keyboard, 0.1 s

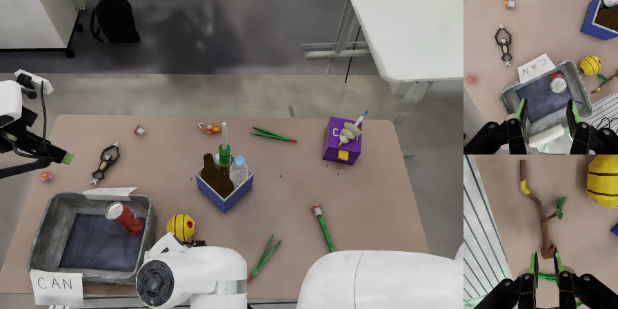R -59 872 187, 17 95 27, -2 -27 96, 25. L -364 603 362, 28 94 20, 86 -15 -49, 55. Camera 952, 0 86 51, 100 0 0

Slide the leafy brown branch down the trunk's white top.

R> d1 f1 w1 L> x1
